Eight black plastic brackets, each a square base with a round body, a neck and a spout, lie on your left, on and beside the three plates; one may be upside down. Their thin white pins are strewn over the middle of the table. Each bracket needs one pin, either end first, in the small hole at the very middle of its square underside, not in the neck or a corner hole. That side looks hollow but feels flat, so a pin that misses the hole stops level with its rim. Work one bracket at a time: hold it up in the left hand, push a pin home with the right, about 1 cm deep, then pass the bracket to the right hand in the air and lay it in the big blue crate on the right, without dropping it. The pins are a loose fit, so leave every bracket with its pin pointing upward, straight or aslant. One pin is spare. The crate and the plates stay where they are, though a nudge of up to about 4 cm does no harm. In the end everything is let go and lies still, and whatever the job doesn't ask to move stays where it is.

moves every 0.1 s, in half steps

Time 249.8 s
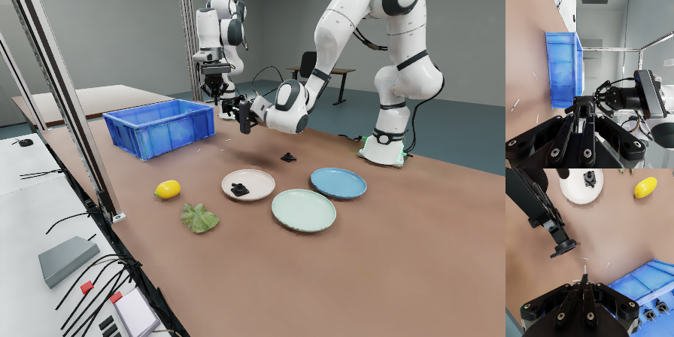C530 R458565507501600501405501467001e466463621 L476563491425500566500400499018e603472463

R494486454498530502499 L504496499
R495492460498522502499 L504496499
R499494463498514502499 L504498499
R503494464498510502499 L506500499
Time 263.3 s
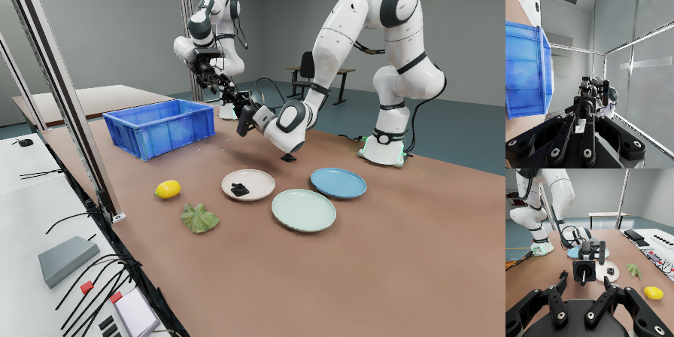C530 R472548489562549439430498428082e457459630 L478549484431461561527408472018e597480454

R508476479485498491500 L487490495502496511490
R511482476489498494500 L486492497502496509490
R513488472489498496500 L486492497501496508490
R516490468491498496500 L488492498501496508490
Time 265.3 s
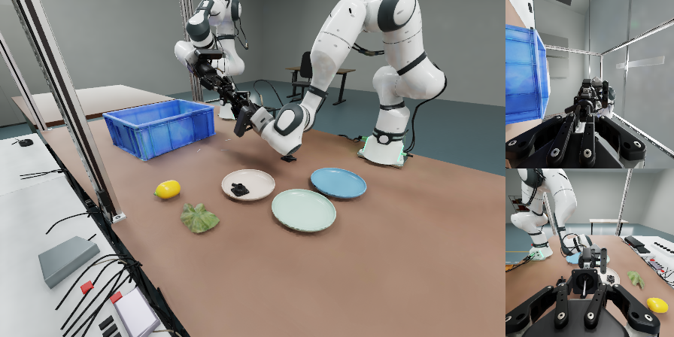C530 R476547484564543437431496427054e459460625 L476548482432457560532410472018e595482453

R499498504 L501498506
R499498504 L501498506
R499498504 L501500506
R499498504 L501500506
R499498504 L501500506
R499498504 L501500506
R499498504 L501500506
R499498504 L501500506
R499498504 L501500506
R499498504 L501500506
R499498504 L501500504
R497498504 L501500504
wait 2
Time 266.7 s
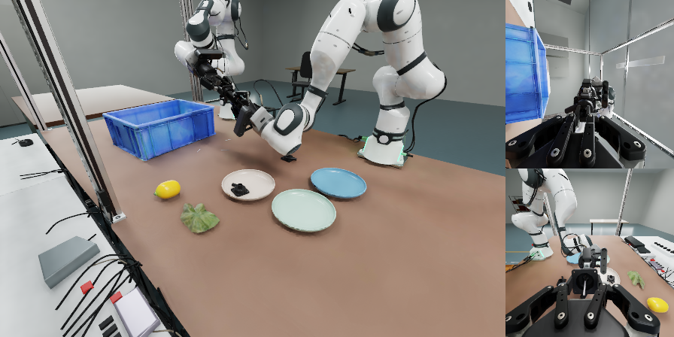C530 R476547484565543437431496427054e459460626 L476547483432457560532410471018e595482453

hold
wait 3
L502502500500500498522
L502502500500500498522
L502502500500500498522
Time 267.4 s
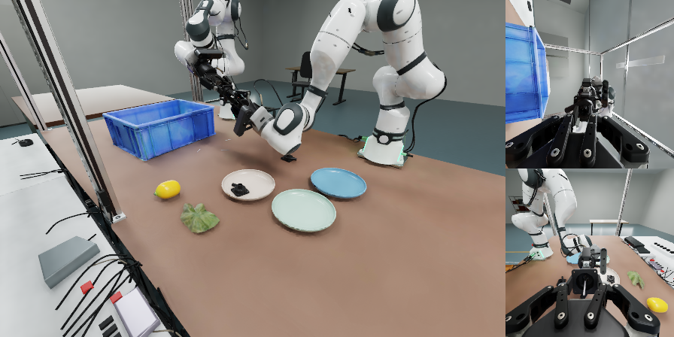C530 R475547484564543436431496428054e459460626 L476547484433457560532410471032e595482453

L501502496500498498514
R506500499 L501502486
R510502500 L500500480
R510502500 L500500480
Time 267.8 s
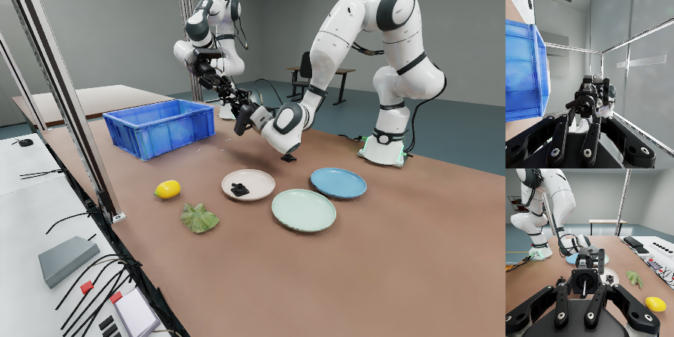C530 R474547484564543436431496428054e458460626 L477548485433458561531409472040e595482454

R508502501 L499500482
R506502501 L498500487
L499500494
hold
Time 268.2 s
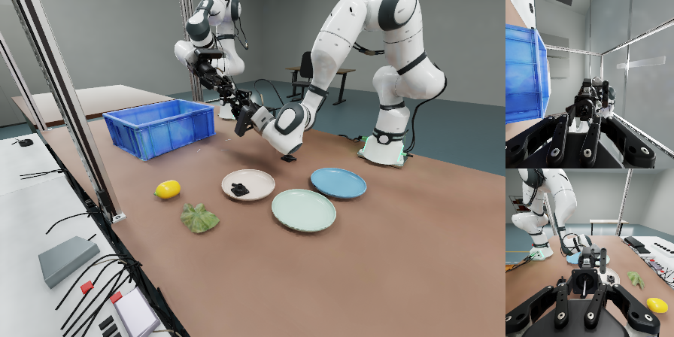C530 R475547484565543437431496427054e459460626 L477548483432458560531409472040e596482453

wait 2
R487502502 L505502497
R479504506 L512506492
R452506518505502505490 L525518474
R430510528509502508490 L538528458498502502500
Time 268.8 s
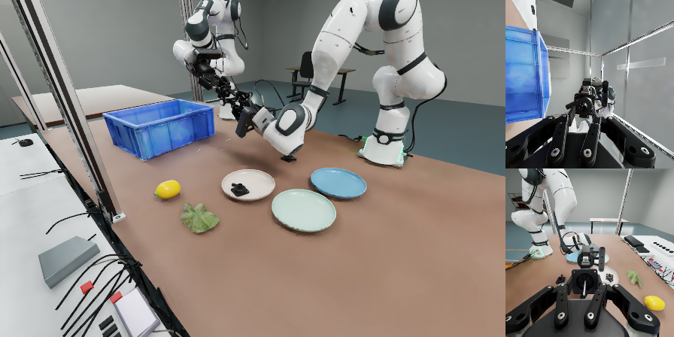C530 R472548485563545437432495427054e458460626 L478549481431458559531409472040e596482453

R414510537514502511490 L538528458491502494500
R406506544516502513490 L536526468481504490500
R408504548518500513490 L530518483476506485500
R438500537513500508490 L523508498478506488500
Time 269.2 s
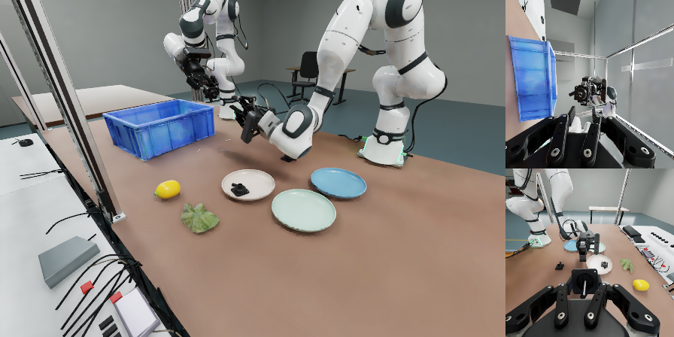C530 R460550489559555441432494427054e456459628 L480553475428464559527407477040e598480451

R442502538513500508490 L520504502477508483500
R439508542514500511490 L522508502475508481500
R426512549518500513490 L521516498473508479500
R440506540515500509490 L520512500479508484500
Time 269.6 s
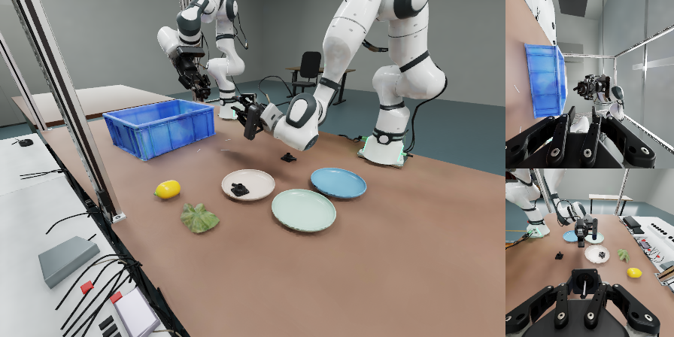C530 R448551494553565445433493426054e454459630 L481554473424478562519403488040e603474454

R437504543515500509490 L520514502477508481500
R434504547517498509490 L518518501475508479500
R427508554518498512490 L516520499472508476500
R445502545515498507490 L516512501479510482500
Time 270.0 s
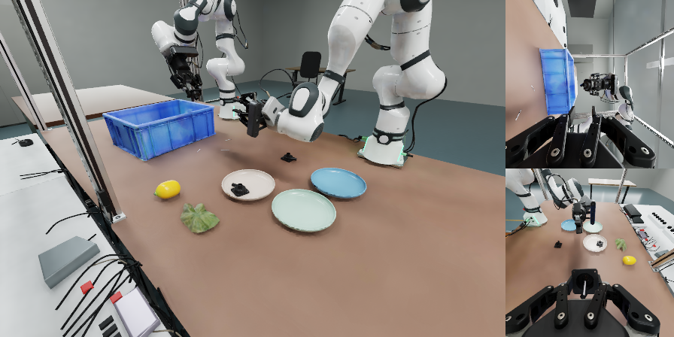C530 R437553500547573450433493426054e452458632 L482555471423492563509400498040e608470457

R445502547515498507490 L516510501477510481500
R443504553517498507490 L516514499477510481500
R434506559518498512490 L515520497473508479500
R448502549515498507490 L513516498479508482500
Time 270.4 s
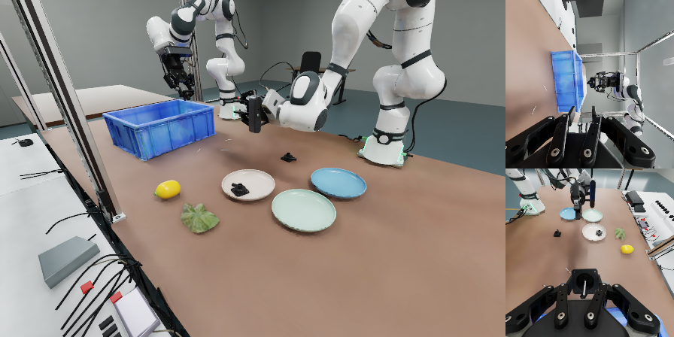C530 R428554505541580456434493425054e451458634 L483557469423503564501400506040e611468459

R449502554515498507490 L513514498477508481500
R448504561517498507490 L513516496475510479500
R440506570521498510490 L514518492471510478500
R456502559517500507490 L509512494477510481500
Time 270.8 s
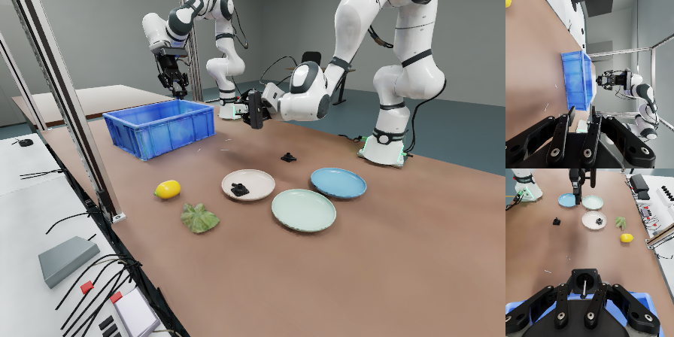C530 R417556513534586463435493424054e449457636 L485559468424519563491402518040e615465462

R458502563517500507490 L505512493477508481500
R457504569519500510490 L504514491475508481500
R452508583521498510490 L502518488473510479500
R466506571515498505490 L499512492479510484500
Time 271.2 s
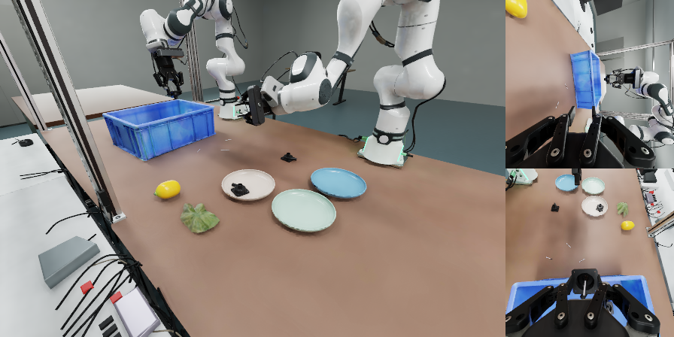C530 R408556520526592470436493424054e448457639 L486561466427532561482406528040e618463464

R467508577515500505490 L496510489477510481500
R468512586517500507490 L494514487475508479500
R464514597521500510490 L493516482472508476500
R477512581517500505490 L492510486479508484500
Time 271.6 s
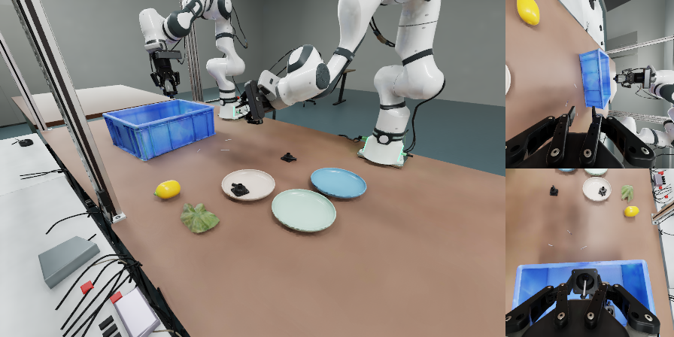C530 R400558530519596478436494423054e447456643 L487562464431545558473411537040e619462466

R479520581517500505490 L492510486479508484500
R476528583517500507490 L493514484475510481500
R469540590520500512490 L493518480472510476500
R480534576517500507490 L491510484479508482500
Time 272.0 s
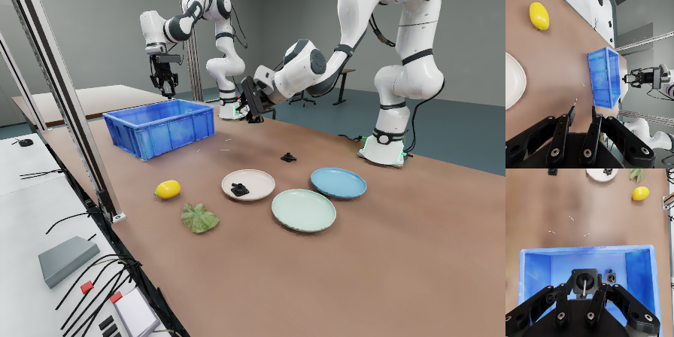C530 R394562539512598486437496422054e446456646 L488564463437556554466418546040e620462467

R483544568515500507490 L489510484479508482500
R482556564517500509490 L491514482475508481500
R477570567518500513490 L492516478471510478500
R484560554514502511490 L489512484479508484500
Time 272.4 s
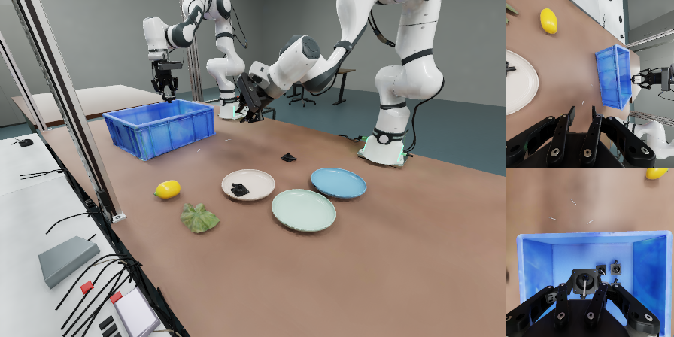C530 R391568547505600494438498421054e445456646 L488565461443567548460426554040e620461468

R486572544511502508490 L489510484479508482500
R485582538509502506490 L491516480475508479500
R481598537511502506490 L492518476472510476500
R482584533511502504490 L488514479479508482500
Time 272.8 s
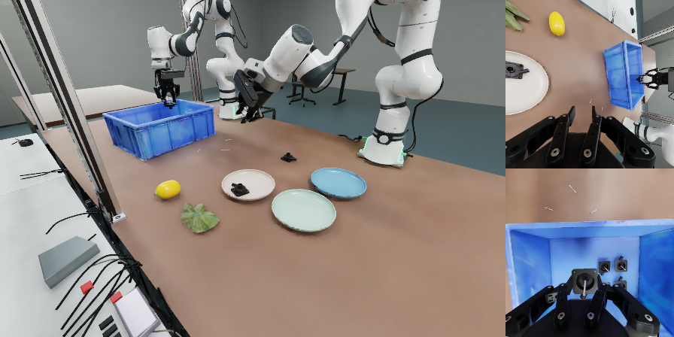C530 R389576551502600496438498422054e446456644 L489567459450575543455435561040e620461468

R485590528509500504490 L486516479477508481500
R488594522506500501490 L486522475475508479500
R490604521 L487526471472508474500
R492584519 L484524477477508480500
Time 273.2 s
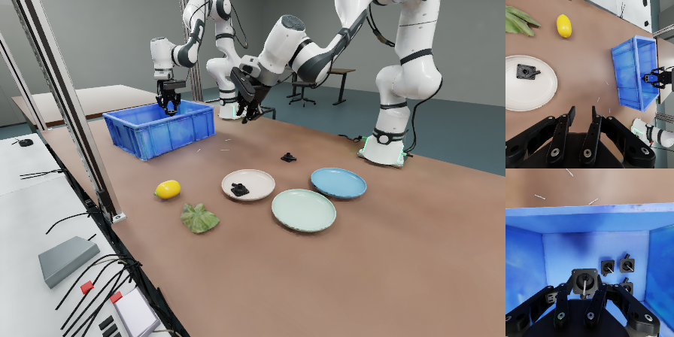C530 R388588553499600498438498422054e446458637 L490567457458583536450445567040e619461469

R493588517 L482528474476510475500
R495592513 L483534470471510470500
R498580512 L483534470475510473500
R497580514 L482534466471510468500
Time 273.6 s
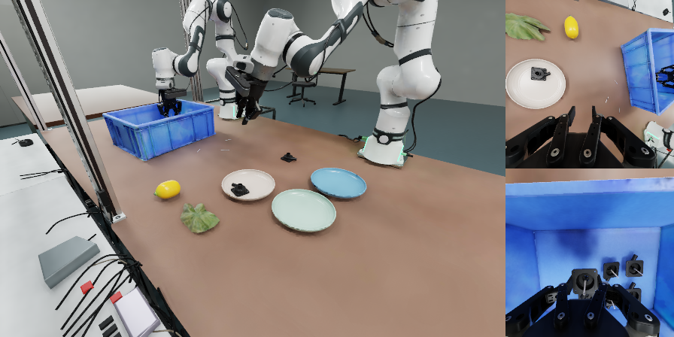C530 R387600553499600499438498422054e448461626 L490568455468591526447460574040e617463470

R498578512 L487538463468512464500
R500568512 L488540455461512456500
R498560512 L484540452459512456500
R498552512 L482544446461510458500
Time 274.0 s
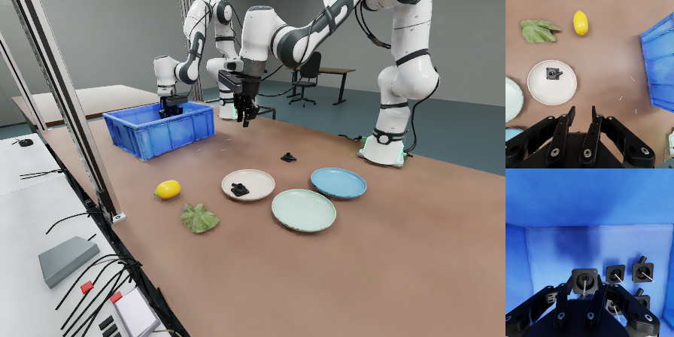C530 R387608554499600499438499422054e448464619 L491571452485598514445480581040e611465471

R498546512 L483548436465510461500
R498542510 L487558418473508471500
R498538510 L490566400479506480500
R498536510 L493568395484504487500
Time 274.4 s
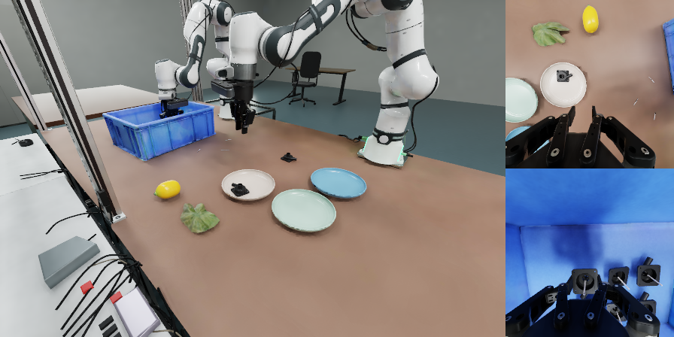C530 R388612554499600499438499422054e448465616 L490577445496600505444493583040e604470471

R498536510 L498570392488506490500
R497536507 L496570389489508492500
R497536507 L494572389489510492500
R497532507 L491558415491510494500
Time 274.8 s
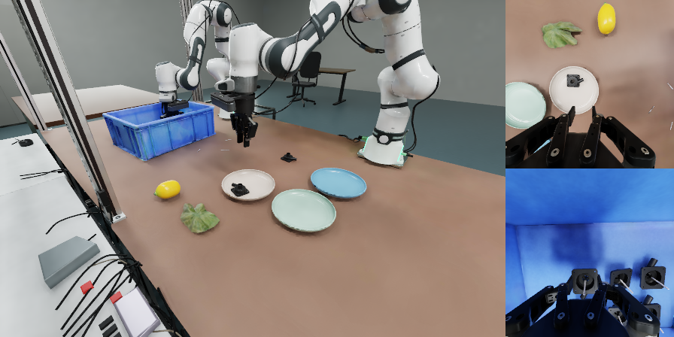C530 R388614554499600499438499421054e448467614 L492585432497600503443496582040e600473467

R497530507 L490566423491510494500
R497528507 L489576429493510495500
R497528507 L489586427493510495500
R497526507 L488594433495510495500
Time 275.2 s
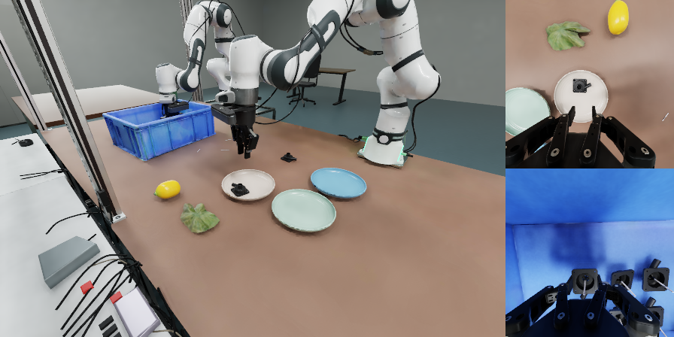C530 R388616554499600499438499421054e448467613 L493593424498600502443497582040e597477465

R497522507 L486592443495508495500
R497520507 L486584457497508495500
R497518507 L484568468497508495500
R497516507 L482558476499510496500
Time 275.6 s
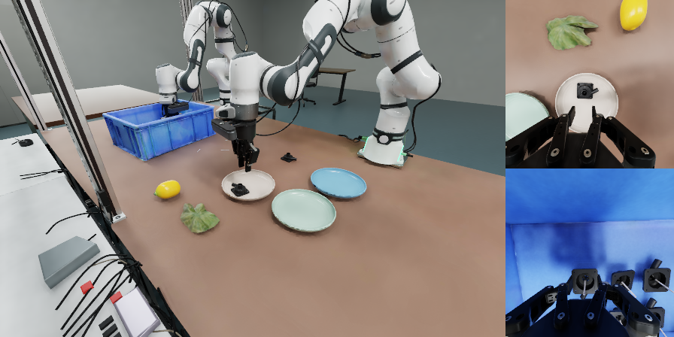C530 R388617554499600499438499421054e447468612 L494602420499600500443499582040e593481463

R496516509 L483552481498510498500
R496516509 L483548483498510498500
R497512506 L485546483500508498500
R500506502 L486546485501508496500
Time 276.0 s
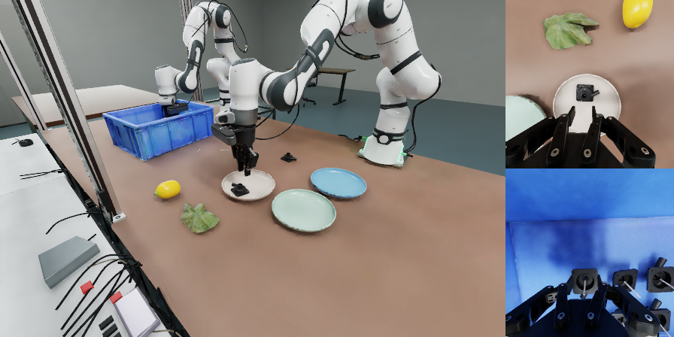C530 R387618555500600499438500422054e447468611 L493606419499600500443499582040e591483462

L486540485501508496500
L486540485500510498500
L486540487500510498500
L486538487500510498500
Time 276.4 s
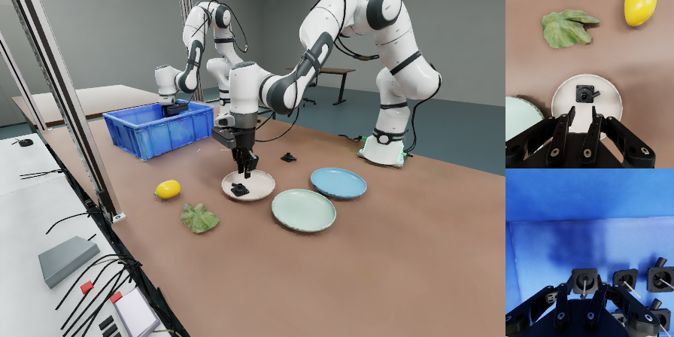C530 R387618555500600499438500422054e447468611 L493608419499600500443499582040e591484462

L488534488498508498500
L488530488498508498500
L488528488499508496500
L490526490501508496500
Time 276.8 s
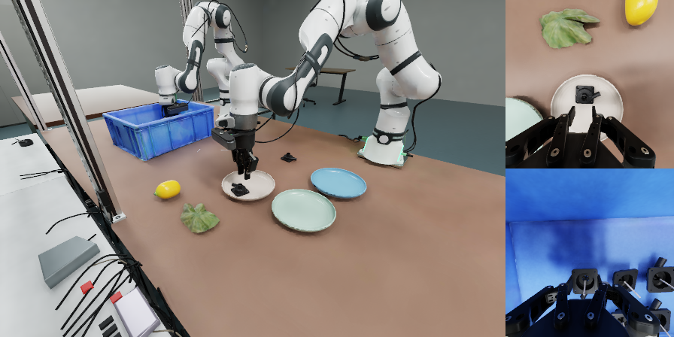C530 R387618555500600499438500422054e447468611 L493609419498600500443499582040e590485462

L490526490501508496500
L490524490501508496500
L492516490500506498500
L495508495
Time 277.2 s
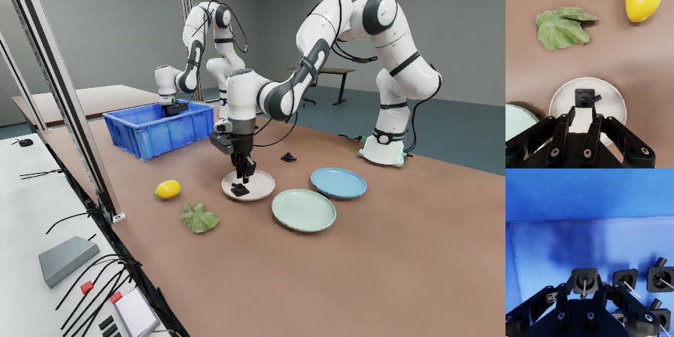C530 R387618555500600499438500422054e447468611 L491613417499600500446500584040e588487461

hold
L504492503
L506490503
L506492503
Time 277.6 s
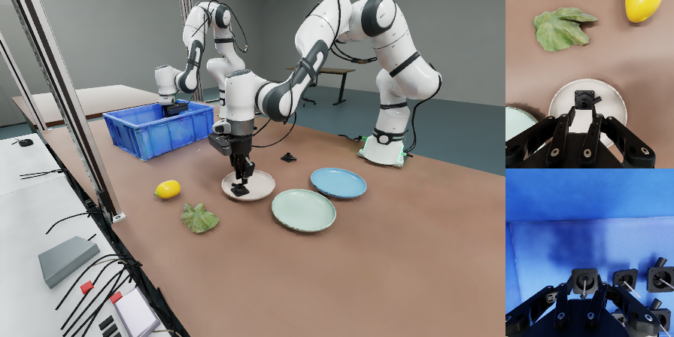C530 R387618555500600499438500422054e447468611 L491613417500600500447500585040e587488461

L507494503
L507494503
L507494503
L507494503
L507496503
L507498503
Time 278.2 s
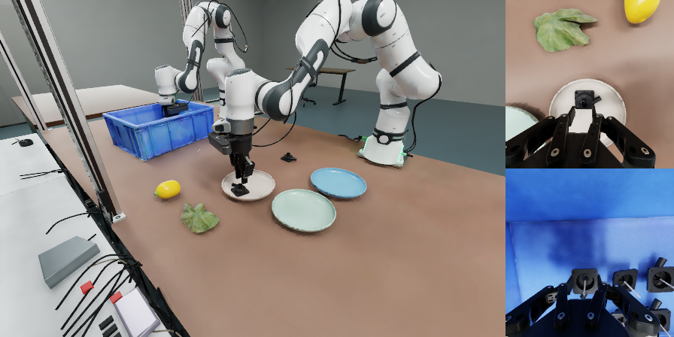C530 R387618555500600499438500422054e447469611 L491612417499600500447500585040e588488461

L507500503
L506502503
hold
hold
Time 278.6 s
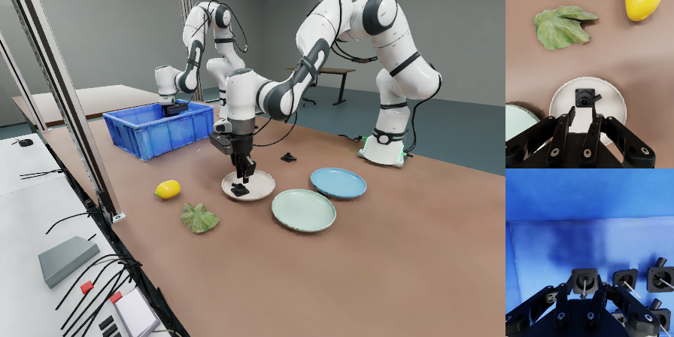C530 R387618555500600499438500422054e447469611 L492612418500600501447500584040e588487461

hold
hold
hold
R502504500502500498514 L494504497
R502504500502500498513 L493506495
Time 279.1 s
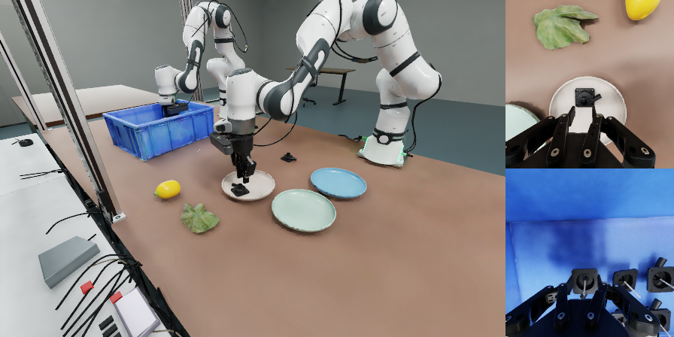C530 R387618555500600499438500422056e447469611 L492612418500600501447499585040e588487461

R502504500502500498513 L487516492
R502504500502500498507 L482526487
L480534486
R504496501 L477542483
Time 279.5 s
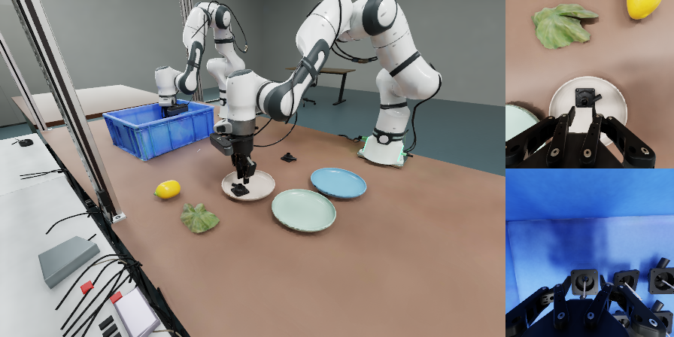C530 R387619555500600500438500422066e447469610 L492613418500600501446500584040e588488461

R504488501 L476540485
R504480501 L474536485
R504472503 L474526487
R503464505 L474520489
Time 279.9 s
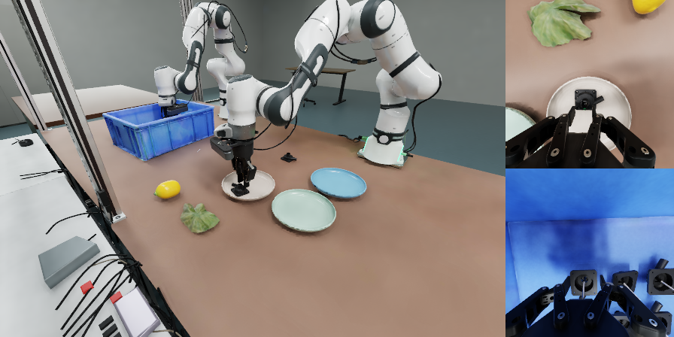C530 R387619554501600500438501422066e447469610 L492616417501600500446500584040e587490460

R503442507 L474516489
R507424507 L476514489
R509402508 L476514489
R513388506 L478514490
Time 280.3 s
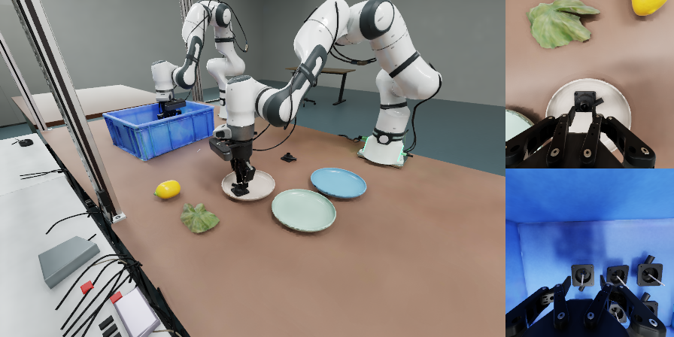C530 R385613554501600501439501421066e447467614 L491617417500600500446500584040e586490460

R517390509 L481512490
R519390510498502500495 L489506494
R521392510498502500495 L494500499
R521392510 L500496500
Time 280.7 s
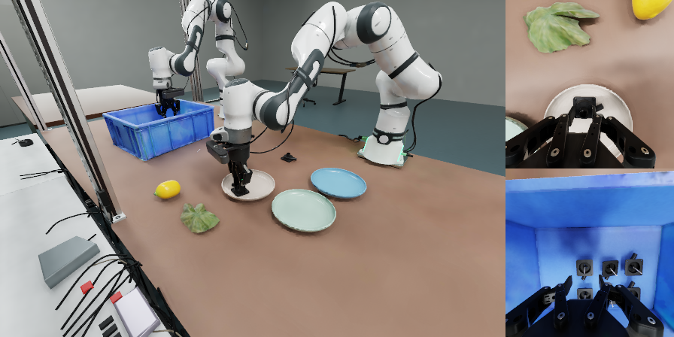C530 R386596553501600501439501421062e447461627 L489619415499600500447500585040e584493459

R521418508 L504494503
R528418503498498500500 L506496503500500498460
R533418498500492502500 L506496503500500498460
R538408495502490502500 L506496503500500498461
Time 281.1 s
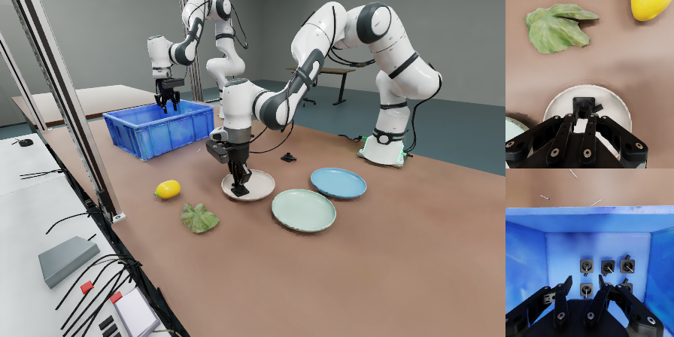C530 R388586553502600500440501420062e446458636 L488619415499600500447499585023e584493459

R531428496500492502500 L506496503500500498477
R545434488500490502493 L508498501500500498482
R556442482500488502493 L508498501500500498482
R570440474501486504493 L508498501500500498482
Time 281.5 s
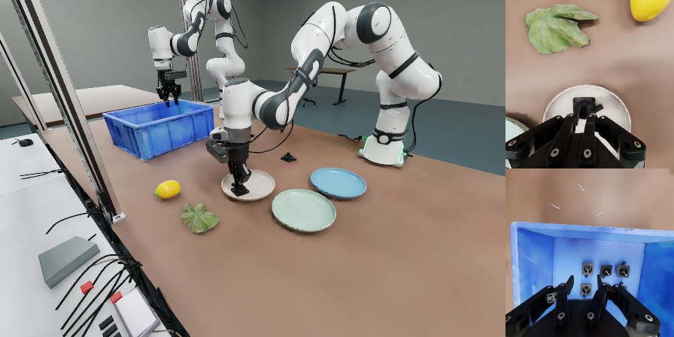C530 R394576549503600500447501415055e446456643 L488618416499600500447499585018e584493459

R555454480501490504500 L508498501
R559466476501490504500 L508494501
R564478475501488504500 L506490501
R575482467501486504500 L504484499
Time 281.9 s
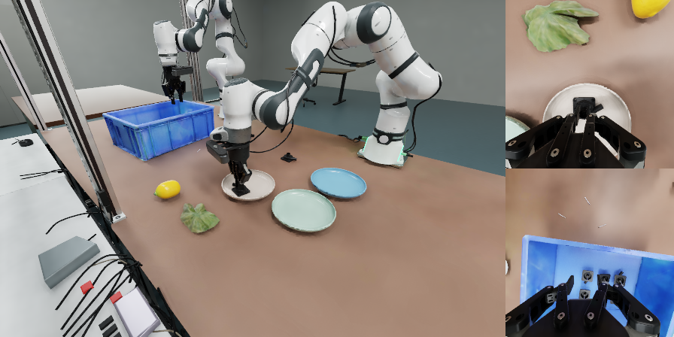C530 R403571544503600500453501412054e447456644 L489618416500600501447499585018e584493459

R561486477501490504500 L502484498
R564492473501490504492 L501480496
R564500471499490504492 L501476496
R574508463499488504493 L501474496
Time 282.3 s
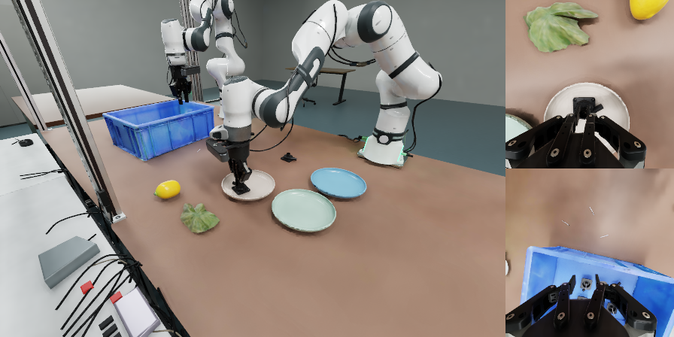C530 R413571539502600500460501408047e449456643 L489617416500600501447499585018e585492459

R556508470499492504500 L501478496
R560514462499492504500 L501476496
R563518457499492504500 L503474494
R573520446500488502500 L503470494
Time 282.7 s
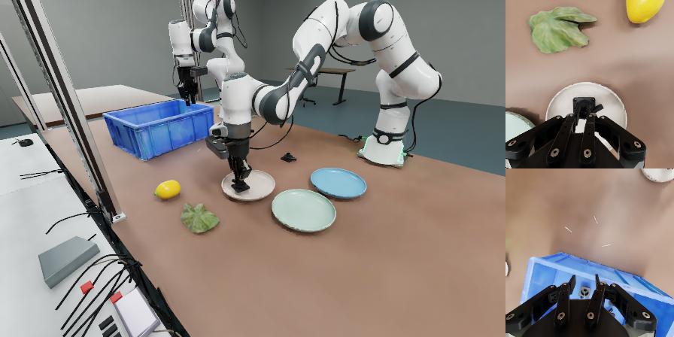C530 R423572535502600501467501406047e451456641 L489614416500600502447499585018e586491459

R557518456497492504500 L503474494
R558520452497490504493 L503460494
R560520450497488504493 L503448494
R569522446498486502493 L503438494
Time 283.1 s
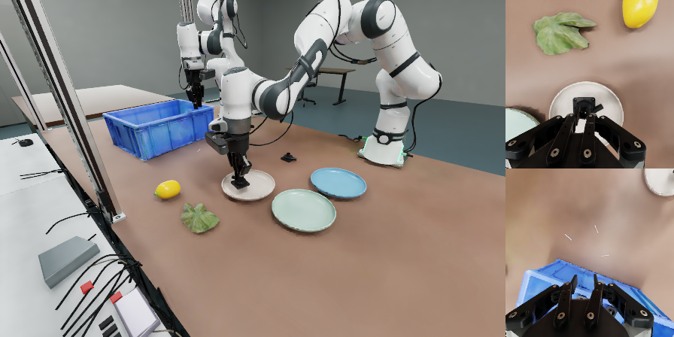C530 R433574529502600501472502404040e454457635 L489610417500600502446498584018e587489460

R553516455498488502500 L503448494
R555524453497486504500 L504436499
R556530449497486504500 L505426505
R567534445495484503500 L508412512494502499490
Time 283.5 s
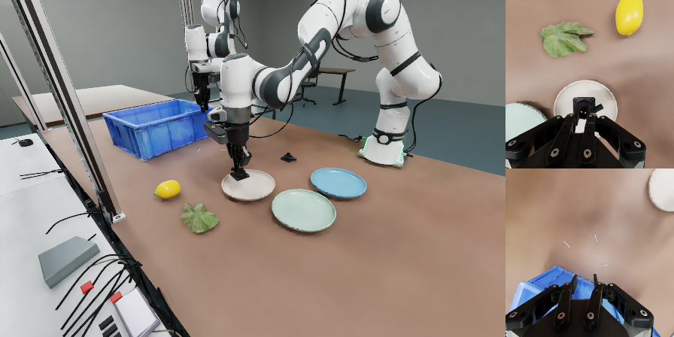C530 R443577524502600502479502402040e457459630 L488601418499600503447497584018e590485460

R551528455495488503500 L507428507492500499490
R551538457497486504492 L511434518492500499490
R549546456498484502492 L513442527490500498490
R555554453496482501493 L517442538490498498490
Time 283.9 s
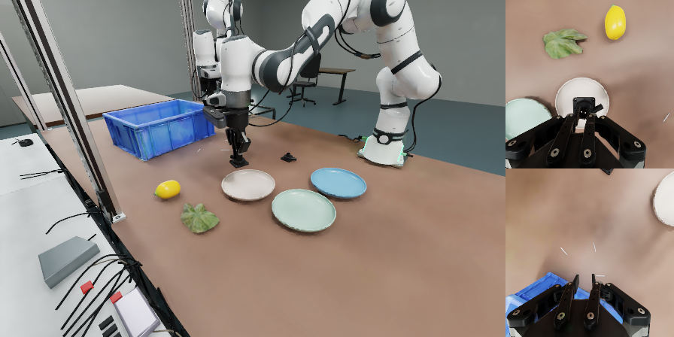C530 R451583519502600502487502401032e461461624 L488591422499600504448496585018e593481462

R542544461495488503500 L519456530490496498490
R537556464497488504500 L521462528495494503490
R535564466497486504500 L522468522501494506490
R537574464496482501500 L522470524504492511490
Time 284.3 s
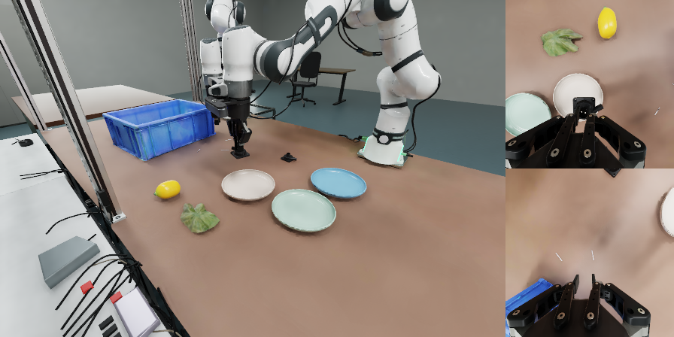C530 R458591515502600502494502400032e465465617 L489585427498600505448495585018e596477465

R526560470496486501500 L514476521504492511490
R521568473495486503493 L509478528509492518490
R515574476495486503493 L506478532516490523490
R514580478496484501493 L506478536519490528490
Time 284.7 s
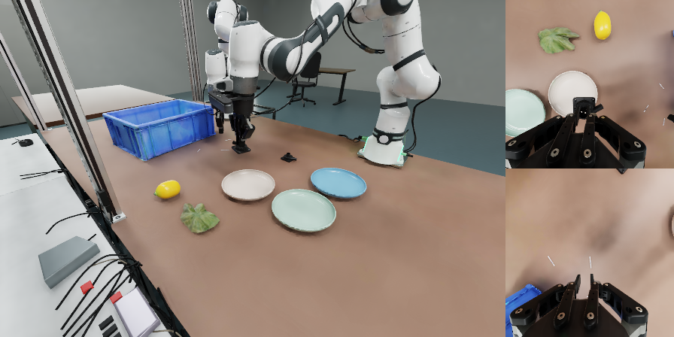C530 R462602512502600502502502400025e469469610 L490582431491599511446486583018e601473465

R510590481496488501500 L509474538524490533490
R503596482496490501500 L513470541526490535490
R497574483495494503500 L515474531519492528490
R496564487 L518474536521492528490
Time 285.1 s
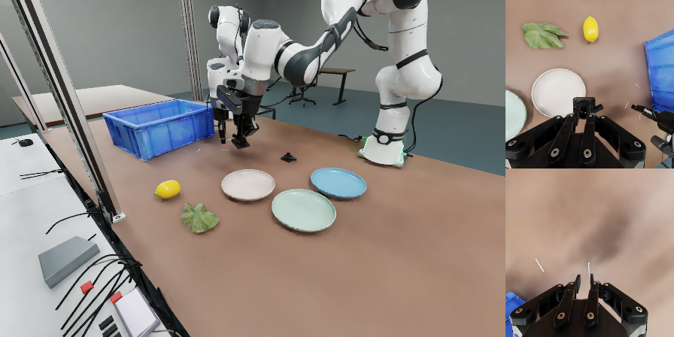C530 R463615512501600502506502400025e471475603 L490579436477594524446467577018e607469464

R496554487 L515472541525490531490
R498540487 L511470549530490536490
R498530489 L516472548531488538490
R498516489 L520472546532488536490
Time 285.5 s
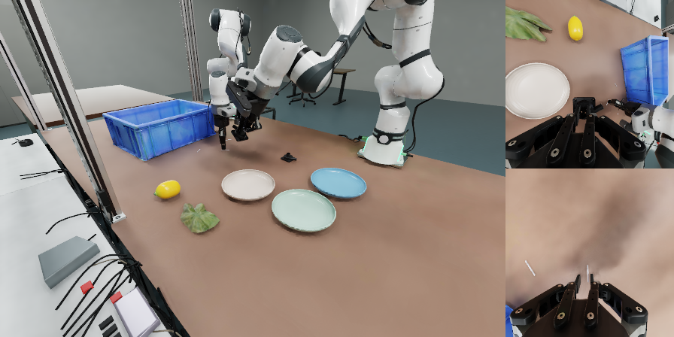C530 R463622511501600502507502400025e473479600 L490575445460583540451444567018e613466463

R498506489 L522472545530488536490
R498500489 L522474545530488534490
R498498491 L524476547533488533490
R499498494 L525476549535490531490
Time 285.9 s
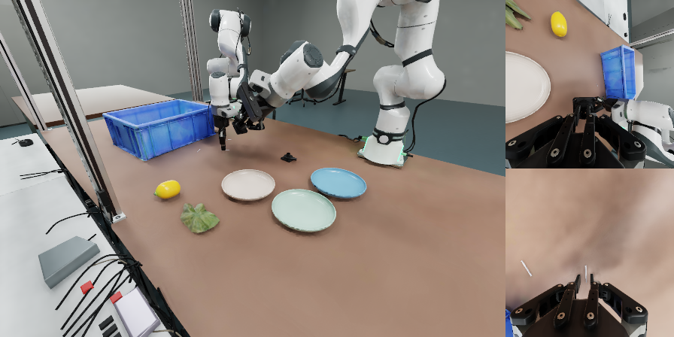C530 R463622510501600501507501400025e473479599 L490571453444564552461424552018e617464463

L525478549535492531490
L526478548535492531490
L523480549535492529490
R499500504 L525482549537492529490
